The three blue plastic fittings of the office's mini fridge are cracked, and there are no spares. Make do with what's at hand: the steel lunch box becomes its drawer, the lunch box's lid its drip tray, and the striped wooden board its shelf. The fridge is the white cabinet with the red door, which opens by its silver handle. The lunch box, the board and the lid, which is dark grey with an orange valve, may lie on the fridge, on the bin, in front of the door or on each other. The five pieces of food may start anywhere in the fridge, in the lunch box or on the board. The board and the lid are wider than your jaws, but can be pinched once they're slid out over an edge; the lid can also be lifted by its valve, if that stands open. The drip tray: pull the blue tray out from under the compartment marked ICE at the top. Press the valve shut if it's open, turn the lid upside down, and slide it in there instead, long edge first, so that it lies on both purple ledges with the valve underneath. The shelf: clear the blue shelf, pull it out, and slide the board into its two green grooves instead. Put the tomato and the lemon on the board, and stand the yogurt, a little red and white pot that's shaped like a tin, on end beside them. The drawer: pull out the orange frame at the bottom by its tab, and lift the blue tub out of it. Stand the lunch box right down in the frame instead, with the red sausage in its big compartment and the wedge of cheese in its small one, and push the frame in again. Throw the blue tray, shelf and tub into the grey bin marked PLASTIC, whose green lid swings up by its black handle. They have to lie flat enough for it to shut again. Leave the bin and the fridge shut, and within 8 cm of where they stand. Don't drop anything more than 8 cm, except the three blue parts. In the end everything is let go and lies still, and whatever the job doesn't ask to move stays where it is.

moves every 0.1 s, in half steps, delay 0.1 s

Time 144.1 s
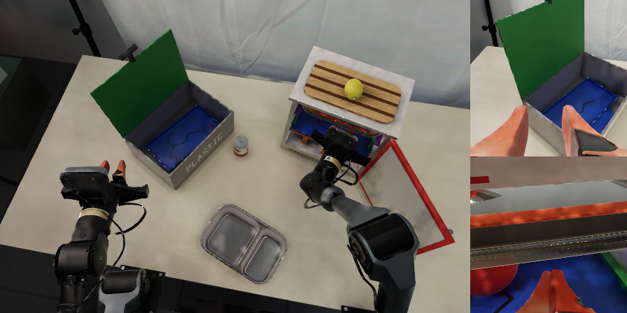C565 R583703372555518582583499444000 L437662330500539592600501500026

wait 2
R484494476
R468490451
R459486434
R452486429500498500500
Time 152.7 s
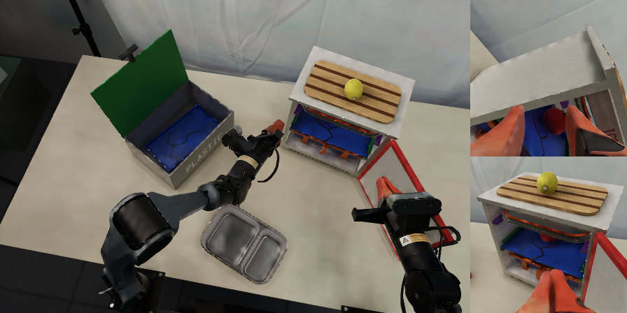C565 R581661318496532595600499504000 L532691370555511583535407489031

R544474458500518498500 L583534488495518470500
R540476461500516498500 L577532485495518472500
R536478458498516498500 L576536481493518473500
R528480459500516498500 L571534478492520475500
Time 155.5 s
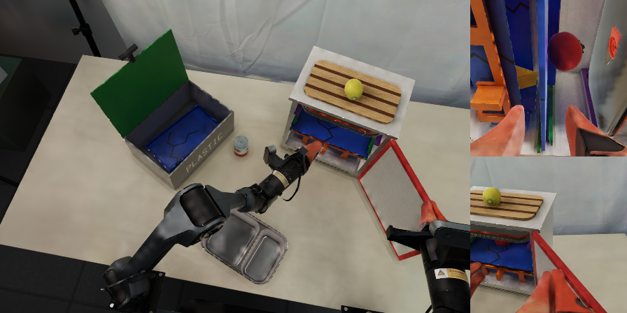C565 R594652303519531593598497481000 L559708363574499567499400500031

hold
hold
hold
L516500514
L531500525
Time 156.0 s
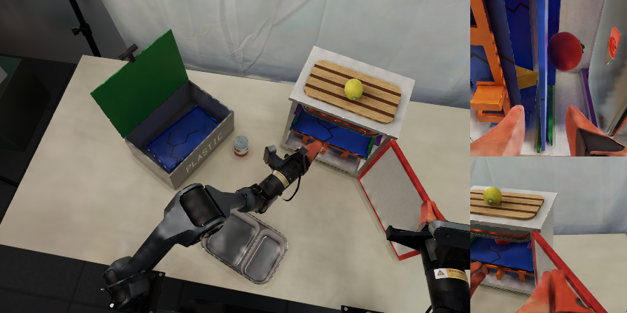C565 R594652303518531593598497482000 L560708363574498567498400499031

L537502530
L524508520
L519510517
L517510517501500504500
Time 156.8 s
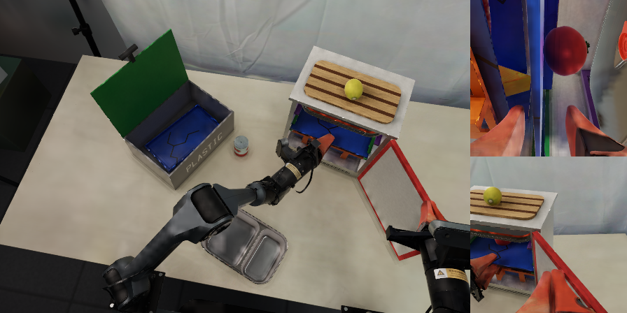C565 R594652303518531593598497482000 L569708369575496566496400499031

L509508517
L509508517
L502506514
L498506511
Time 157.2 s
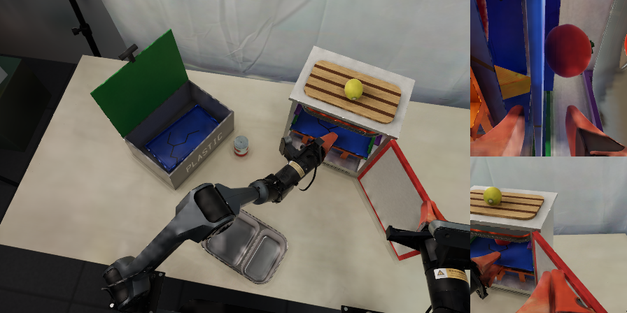C565 R594652303518531593598497482000 L571708370575496566496400499031

L495506509
L495506507
L495506509
L493506509
L495506507
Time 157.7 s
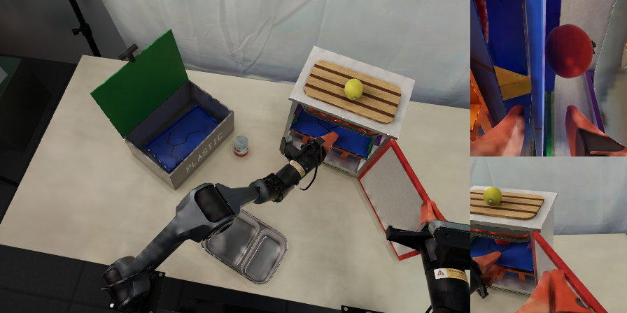C565 R594652303518531593598497482000 L571708370575497566497400499031

L497504505
hold
hold
L500500500500500498468
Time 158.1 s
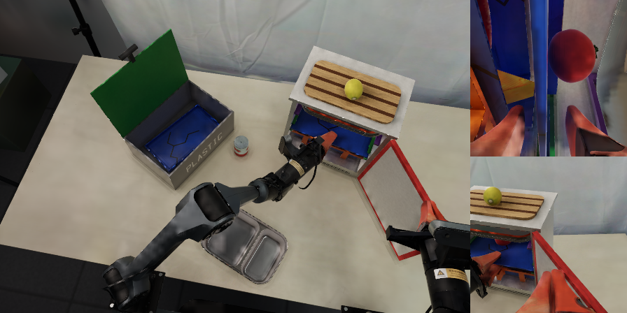C565 R594652303518531593598497482000 L571709371575498566498400499031

L500500500500500498468
L500500500500500498482
hold
hold
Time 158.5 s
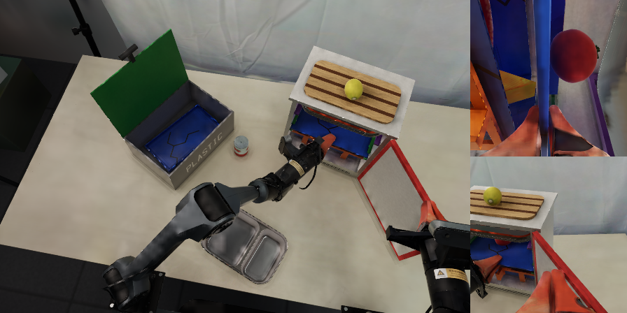C565 R594652303518531593598497482000 L571709371575498566498400499005

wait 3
L494498487
L488500474
L490500475
L488500474
L488500474
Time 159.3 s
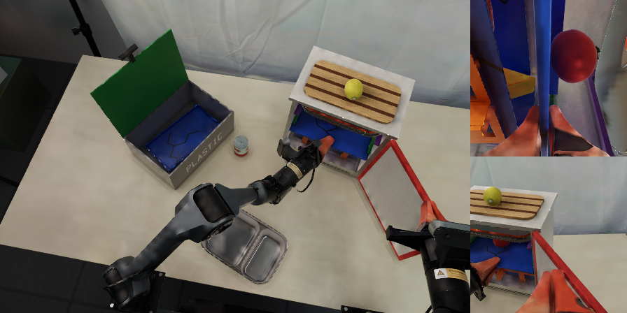C565 R594652303518531593598497482000 L569709369575497566498400498005

L487502472
L491500479
L491500481496498501496
L491500481
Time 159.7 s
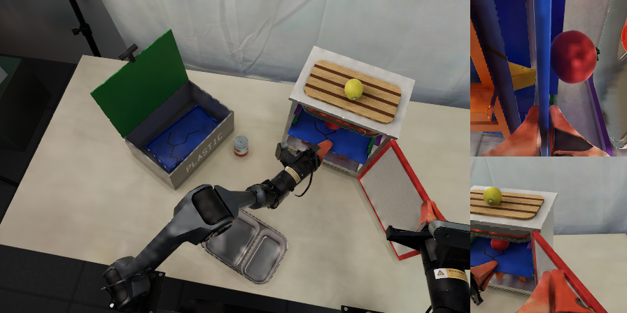C565 R594652303518531593598497482000 L568709366575497566498400498005

L490502477
L490500477
L491502479
L493502485
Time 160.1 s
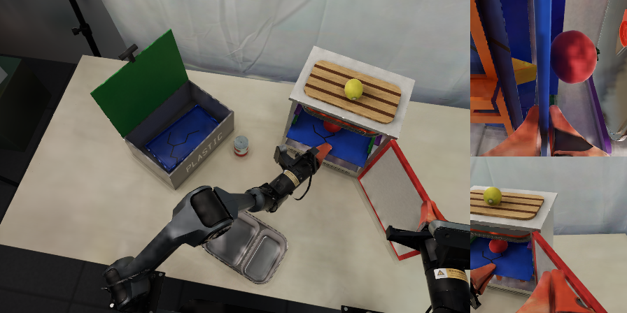C565 R594652303518531593598497482000 L567709363575497566498400498005

L496500488
L496500490
L497500492
L499500492
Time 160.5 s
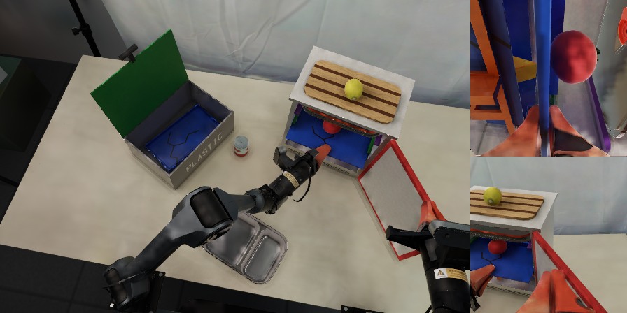C565 R594652303518531593598497482000 L567709363575497566498400498005

L499500492
L499500494
hold
hold
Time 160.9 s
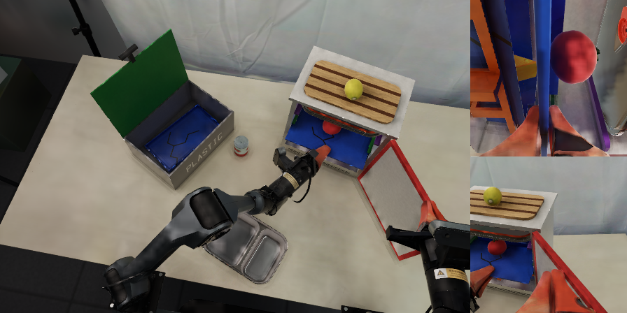C565 R594652303518531593598497482000 L566709362575497566498400498005

hold
hold
R500500500500500500540 L500500500500500500522
R500500500500500500540 L500500500500500500522
R500500500500500500540 L500500500500500500515
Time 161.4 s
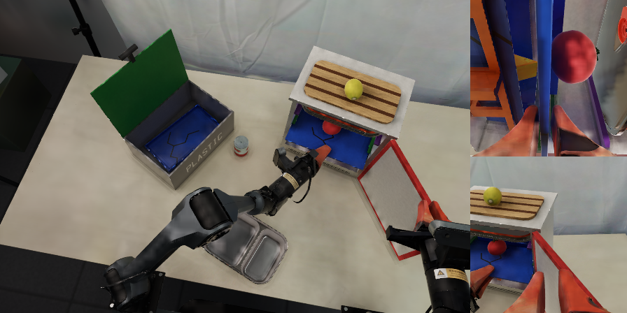C565 R594652303518531593598497482032 L566709362575498567497400500024

R500500500500500500538
R500500500500500500524
R500500500500500500509
hold
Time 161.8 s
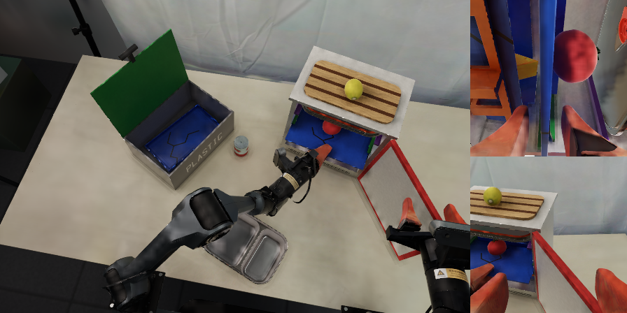C565 R594652303518531593598497482069 L566709362575498567497400500025

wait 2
R484500513504490501500 L475496484503500504500
R466500526509482503500 L452492465503498508500
R453502536511474504500 L436486454506498509500
R445508546511472506500 L438464466512494514500
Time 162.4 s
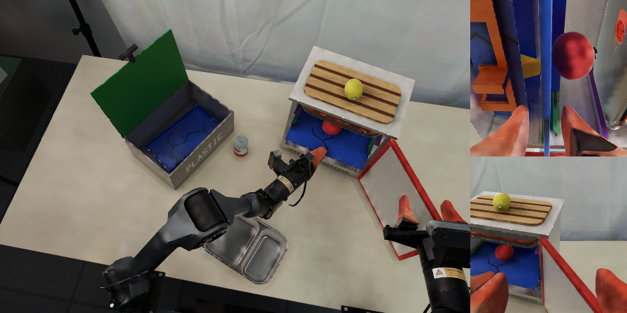C565 R590650306511525596599498489069 L560709357574501567502400499025

R441512550511470508500 L440444481518490521500
R448512543510476509500 L450442494518490521500
R453524548510480511500 L448446494516490526500
R452538554510484513500 L442454491515490530500
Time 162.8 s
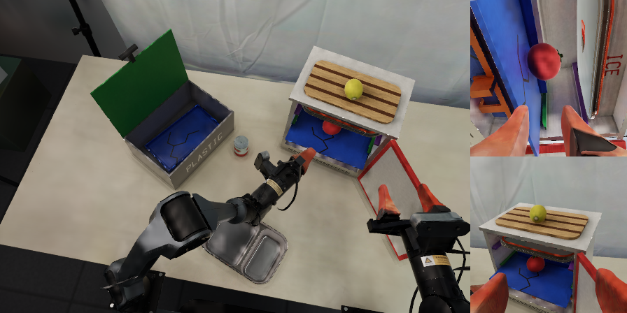C565 R581651313495518598600502504069 L551699355571502570513401490025

R458542554508488513500 L444464493513490530500
R466554550504496512500 L441466489513492530500
R470564550501502508500 L439470486511494531500
R471572547501506506500 L437470484511494531500
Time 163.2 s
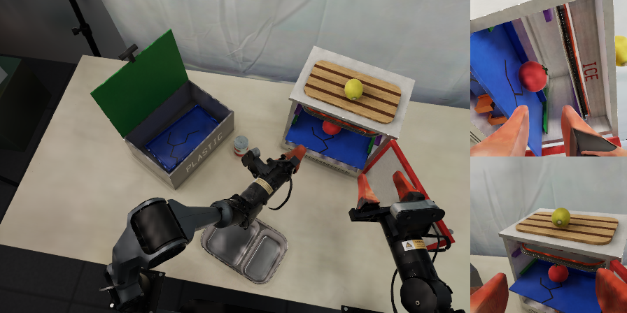C565 R573658321489513599599509510069 L541691352567507573529406483025

R484576549494516501500 L430472479511496533500
R496574551489524498500 L425476476512496535500
R506570550487526496500 L427480477511498533500
R507564556485528496500 L427486474509500533500
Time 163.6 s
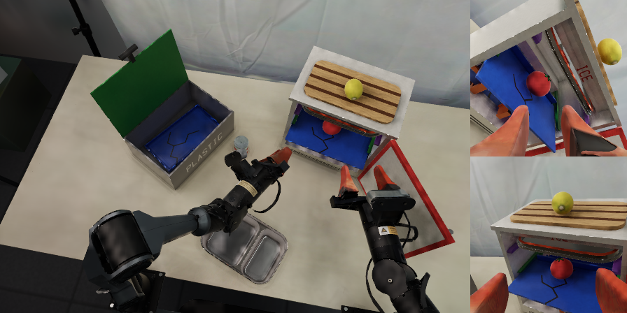C565 R571669330498516599600510500069 L530685348565513575545414477025

R501554565485528496500 L424492470509500533500
R497544567487528496500 L425494466509502533500
R493542568491526495500 L423496466509504533500
R491544568491524497500 L423496466509506531500
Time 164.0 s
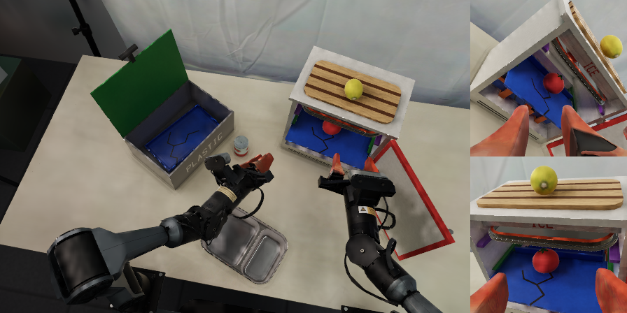C565 R570677341513523596599507485069 L517682342563520575558424471025

R487544571494524499500 L421496466511508531500
R487550567494524499500 L421490475511506529500
R486558561495522497500 L420482483513506528500
R485562555495522497500 L419476489513506528500
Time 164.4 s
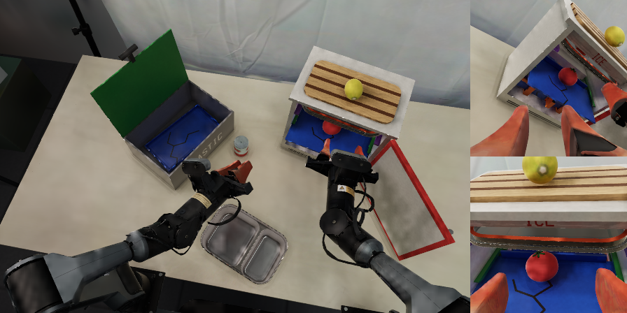C565 R568684352526525593596504472069 L504679337563524574568436463025

R490546538496516499500 L444486493509504519500
R491550532496516499500 L447486501509500519500
R491558532495518497500 L439482510509496521500
R488570536495520495500 L426474516512492524500
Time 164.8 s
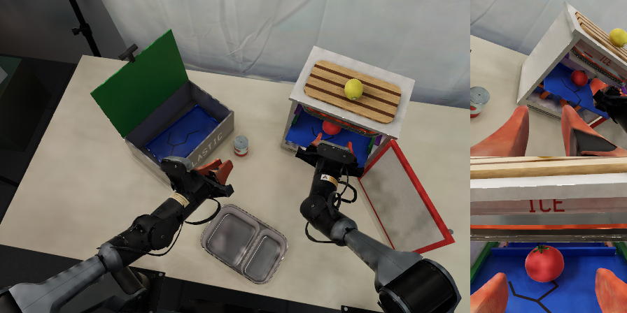C565 R565692359535525590593502463069 L493675337560525576574446459025

R490556526495516495500 L447480513507494517500
R496534511498508498500 L447476509507492517500
R500514502 L437470508507490519500
R502508500 L424464508510486523500
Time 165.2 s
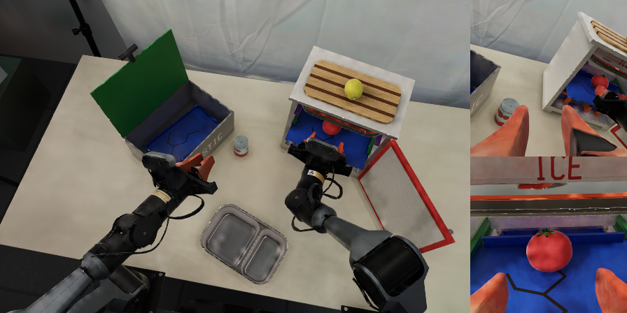C565 R564699362541526587590499457069 L482671338554528580580455461025

R500508500 L446472507507490519500
R500508500 L443476501508488521500
R500508500 L432476495506486523500
R500506500 L422474493506482525500
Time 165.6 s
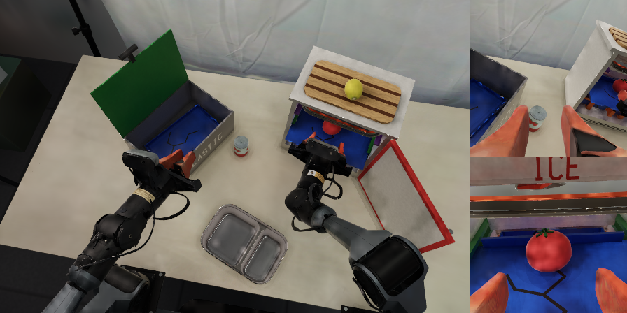C565 R564699362542526587590500457069 L471667338545530584588468464025

R500506500 L417478489505480528500
R500504500 L413484488503476528500
L423488488500478526500
L423490486498476525500
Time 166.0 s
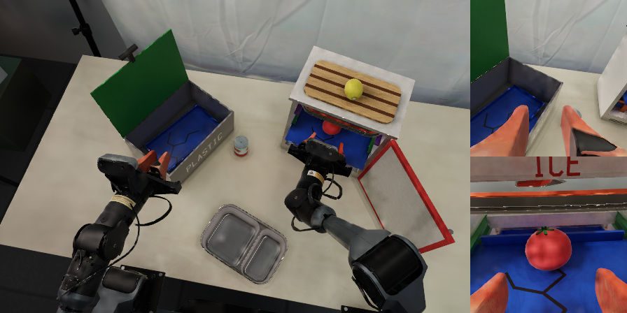C565 R564699362542526587590499457069 L457664336530533590595481475025

L424490484498476523500
L428490483497476521500
L454492489498484514500
L462494490498486511500
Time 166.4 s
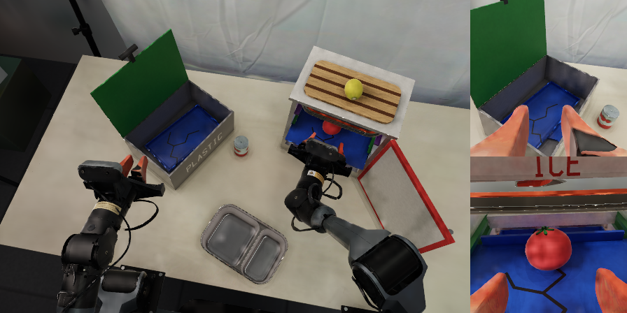C565 R564699362542526587590499457069 L447664333515536592599491487025

L464492490500486510500
L464492490499486508500
L468490491499486506500
L472492492499488506500
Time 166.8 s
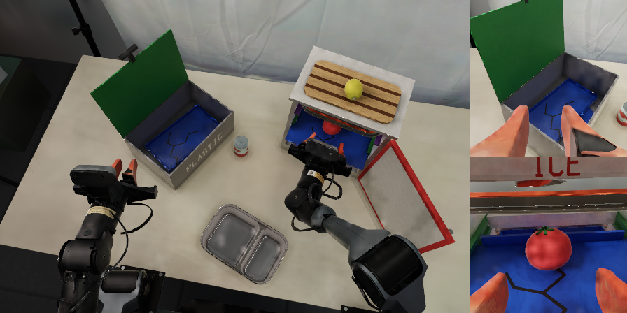C565 R564699362542526587590499457069 L442664331508538592600496493025

L477492494499490504500
L477492496499490504500
L477490496501490504500
L477490496501490504500
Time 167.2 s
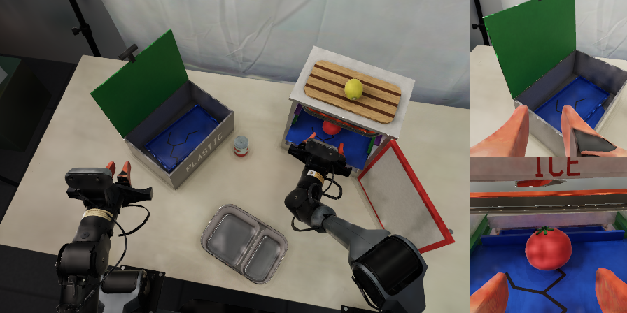C565 R564699362542526587590499457069 L439664329503539592600499497025

L483490497500492502500
L490492500
L494492501
L494492503
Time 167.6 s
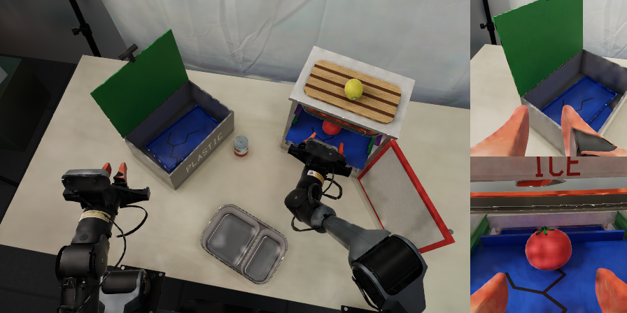C565 R564699362542526587590499457069 L437664329500539592600500500025

L496492503
L496492503
L498494502
hold
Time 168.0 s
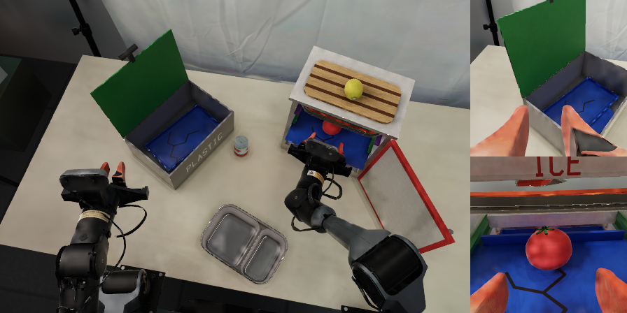C565 R564699362541526587590499457069 L437662329499538592600500501025

hold
hold
hold
hold
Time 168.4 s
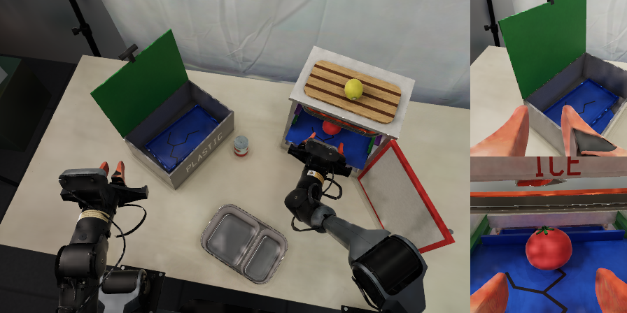C565 R564699362541526587590499457069 L436662329499538592600500501025

hold
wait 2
R510506527
R520508547
R524508561
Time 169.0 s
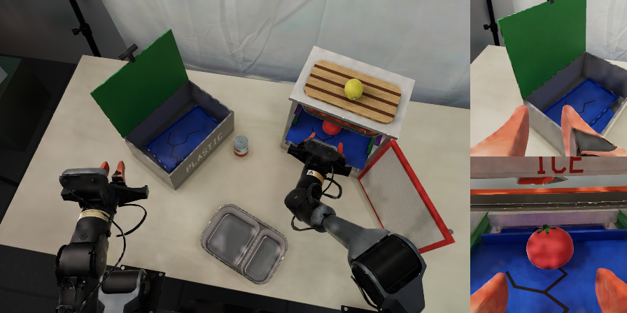C565 R565701364541527587591499458069 L436662329499539592600500501025

R521502551
R517500542
R516500536
R516500534
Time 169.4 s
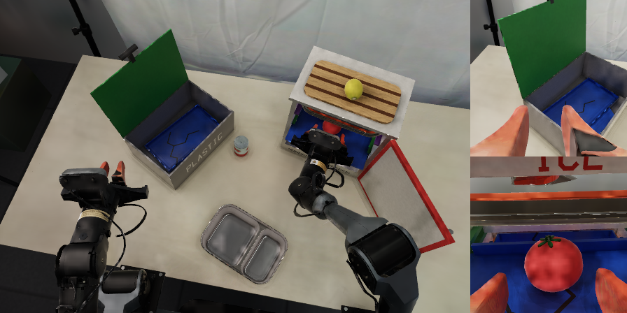C565 R568703371541527587591499458069 L436662329499539592600500501025

R515498530502502500500
R512496526
R512496522
R511496520
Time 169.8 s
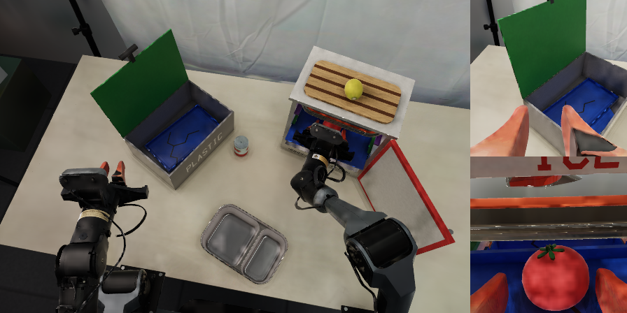C565 R569704375541527587590499457069 L436662329499539592600500501025

R511496520
R511496520
R509494515
R508492509
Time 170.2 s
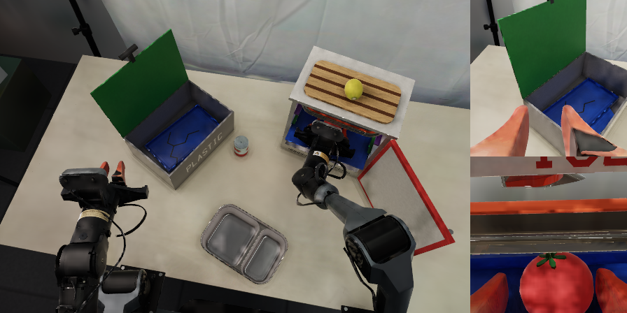C565 R570705377541527587590499457069 L436662329499539592600500501025

R505492507
R505492507
R505492507
R505490505
R505492503
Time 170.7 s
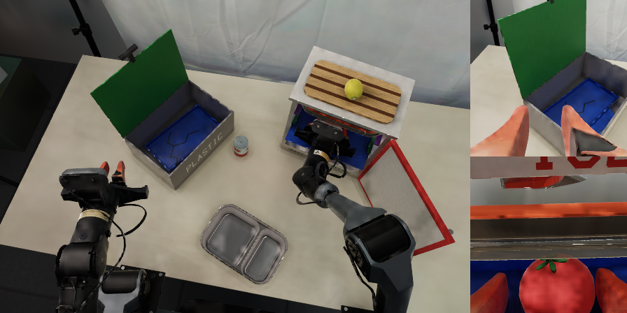C565 R571704378541527587590499457069 L436662329499539592600500501025

R502496502
R500496502
hold
hold
hold
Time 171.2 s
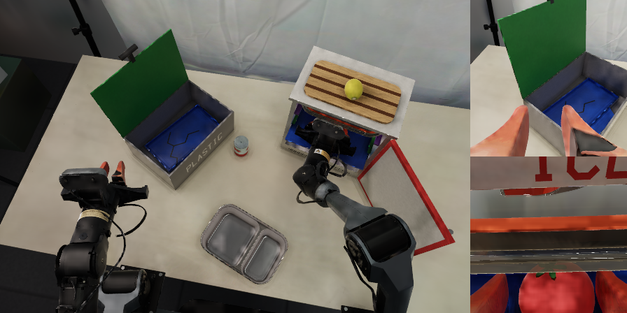C565 R571704378542526587590499457069 L436662329499539592600500501025

hold
R500500500500500500495
R500500500502500500495
R502500500502500500491
R502500500500500500491
R502502498500502500491
